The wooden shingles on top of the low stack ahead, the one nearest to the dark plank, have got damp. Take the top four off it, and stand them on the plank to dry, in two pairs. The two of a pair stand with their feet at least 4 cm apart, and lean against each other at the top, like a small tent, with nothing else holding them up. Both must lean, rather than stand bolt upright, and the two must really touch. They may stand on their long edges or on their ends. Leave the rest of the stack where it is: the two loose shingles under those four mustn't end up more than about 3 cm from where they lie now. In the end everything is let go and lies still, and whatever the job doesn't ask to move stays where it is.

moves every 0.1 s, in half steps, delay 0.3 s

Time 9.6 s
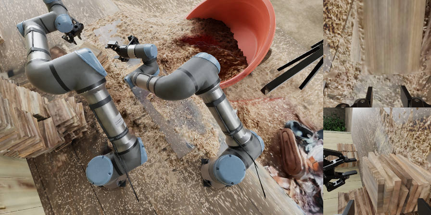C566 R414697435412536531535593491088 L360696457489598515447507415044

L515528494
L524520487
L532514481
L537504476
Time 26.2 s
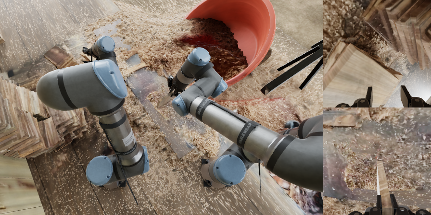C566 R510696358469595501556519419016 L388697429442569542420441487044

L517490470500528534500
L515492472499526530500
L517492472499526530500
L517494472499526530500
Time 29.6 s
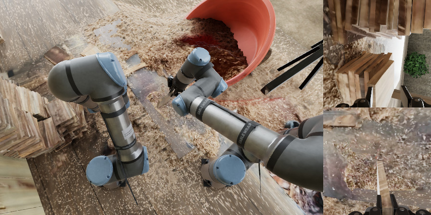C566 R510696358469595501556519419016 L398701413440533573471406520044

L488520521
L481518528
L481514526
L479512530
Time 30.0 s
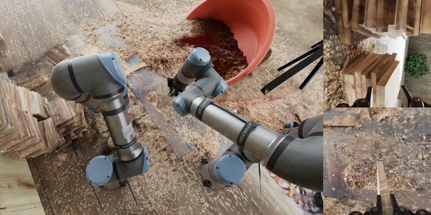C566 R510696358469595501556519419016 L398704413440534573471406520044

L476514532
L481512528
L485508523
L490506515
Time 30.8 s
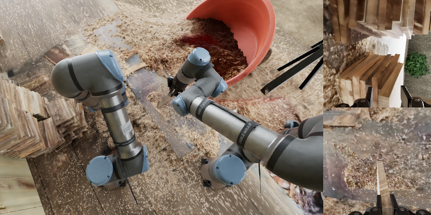C566 R510696358469595501556519419016 L393707419440533573471406519044

L498482502500500500470
L498472504500500500475
L496462504500500500475
L494460503500500500476
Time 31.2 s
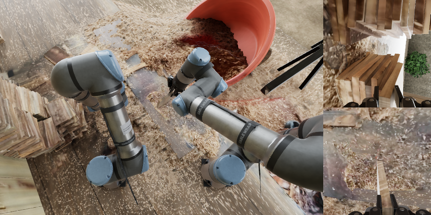C566 R510696358469595501556519419016 L393707419441533573471406520025

L494456503500500500477
L492454503500500500478
L491452505500500500479
L491456505500500500481
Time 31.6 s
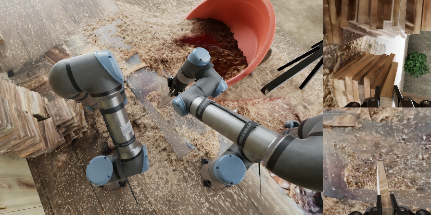C566 R510696358469595501556519419016 L392703420441533573471406520021

L494456503500500500482
L494456503500500500483
L496454504500500500484
L496452504502500500485
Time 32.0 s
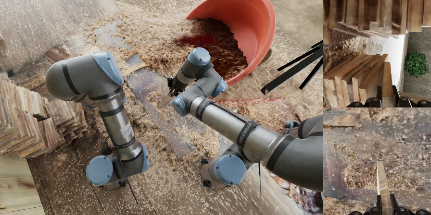C566 R510696358469595501556519419016 L391698420441534573471406520016

L496454502502500500485
L498456502
L498466502
L500476502
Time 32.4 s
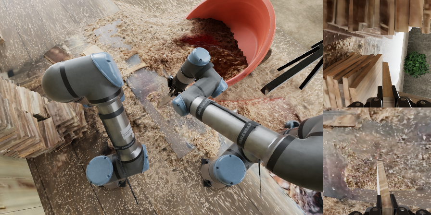C566 R510696358469595501556519419016 L391694420441534573471406520016

L500484502
L500490502
L500492502
L500496502
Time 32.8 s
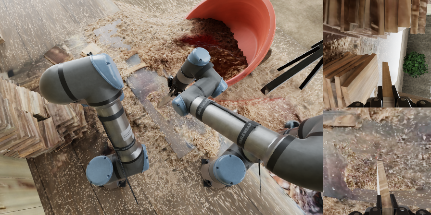C566 R510696358469595501556519419016 L391690420441533573471406520016

hold
hold
hold
hold
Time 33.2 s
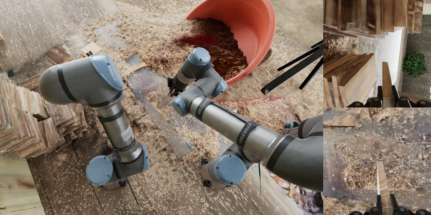C566 R510696358469595501556519419016 L391689420441533573472406519016

L504502498
L512498499498502496490
L526494499497504494490
L547488497493506489490
L567482493491508487490
L588476488488510483490
L607474480484512480490
L624470469482514478490
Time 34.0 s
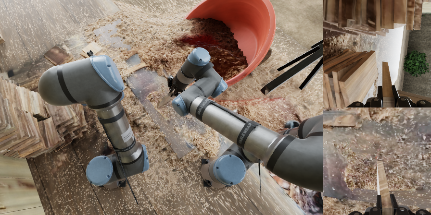C566 R510696358469595501556519419016 L393688421442535574470407520016

L640470457479516475490
L651470440477516473490
L663474424475518471490
L670476402473516471490
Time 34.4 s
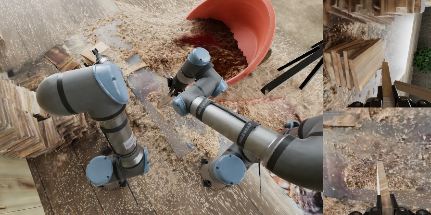C566 R510696358469595501556519419016 L405684419449544574464411527016

L674482382469516470490
L672488360467516470490
L669494340465514470490
L663502321463514472490
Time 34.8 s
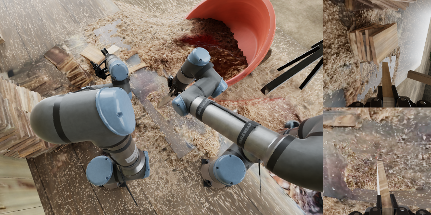C566 R510696358469595501556519419016 L426680409461558572455420540016

L655508304463512474490
L642516290460512475490
L629522281460510477490
L611528275460508481490
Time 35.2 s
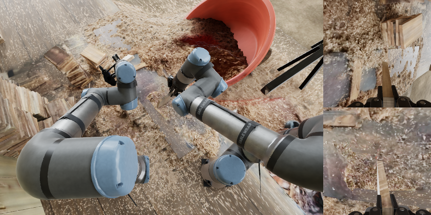C566 R510696358469595501556519419016 L444679393472570566449431552016

L596534271462508484490
L581538274461506486490
L567542280463506488490
L551544290465504490490
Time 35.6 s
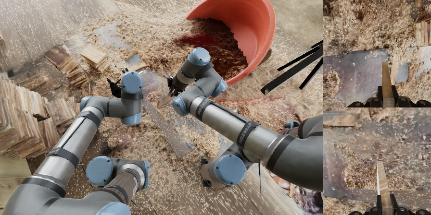C566 R510696358469595501556519419016 L460681368482582554446445564016

L538544303469504492490
L528542322472502495490
L520538341474502497490
L513534367478502498490
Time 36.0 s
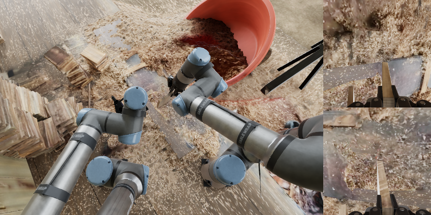C566 R510696358469595501556519419016 L469686339488591540445460573016

L508528392482502498490
L503522422488500499490
L502516450492500499490
L501510470
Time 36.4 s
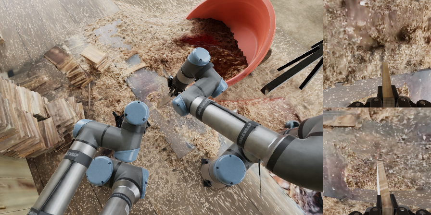C566 R510696358469595501556519419016 L472689323490594532445468577016

L500508484
L499506490
L501504494
L500504496
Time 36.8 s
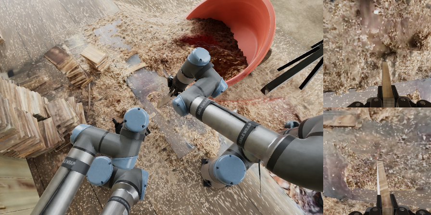C566 R510696358469595501556519419016 L472691316490595529445471578016

L500504496
hold
hold
hold
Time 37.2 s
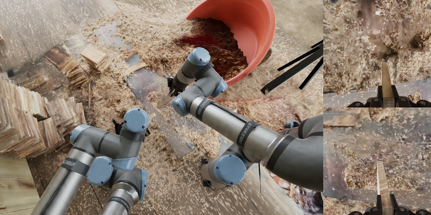C566 R510696358469595501556519419016 L472691315490595528445471578016

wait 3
L505498507496500500490
L524500519487502494490
L548502538473504487490
L576506563458504477490
L595512587447504468490
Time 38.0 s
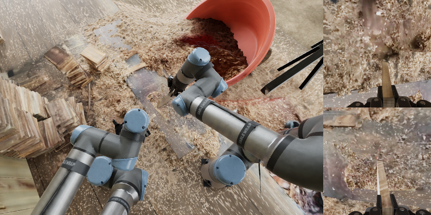C566 R510696358469595501556519419016 L472692315490596527445472578016

L607518606442502461490
L606524618440500457490
L596528615446498460490
L574526597459496467490
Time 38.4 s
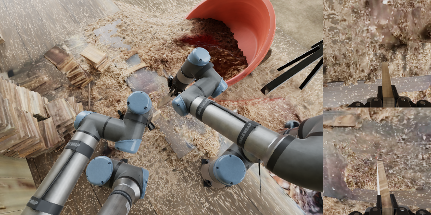C566 R510696358469595501556519419016 L480693321498599513445488582016

L549518568472496477490
L527512543483498486490
L513506524493498493490
L507502513
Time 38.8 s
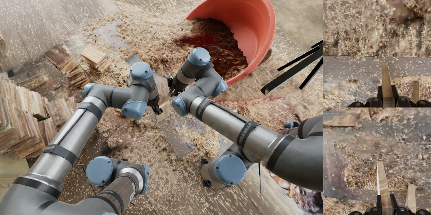C566 R510696358469595501556519419016 L491696334514599491445516582016

L503500506
L502500504
hold
hold
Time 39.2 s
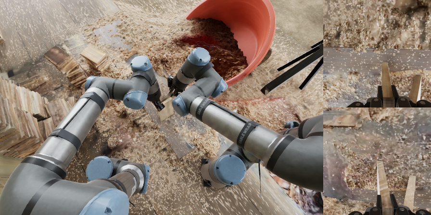C566 R510696358469595501556519419016 L494697337519597486445522580016

hold
hold
hold
hold
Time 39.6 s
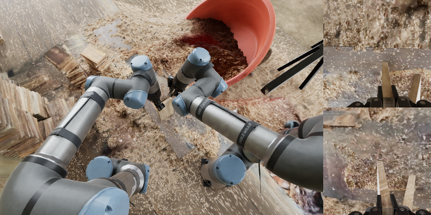C566 R510696358469595501556519419016 L494697338519597486445522580016

R500502498 L500502500498500500490
L500506500
R500504498502500502490 L500508500496500500490
R498506498 L500510500
R498506498 L500510500
R498504498504502502490 L500510500496502498490
R498504498 L500510500
R498504498 L500510500
R498504500504500502490 L498510500496500498490
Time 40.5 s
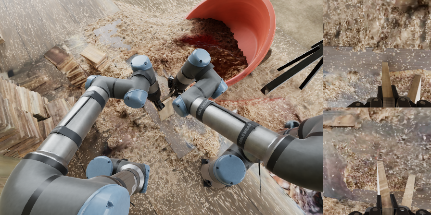C566 R510696358469595501556520419016 L494698338519597485444523580016

R498504500 L498510500
R498504500 L498510498
R498504500504500502490 L500510498496500500490
R498504498 L500510498
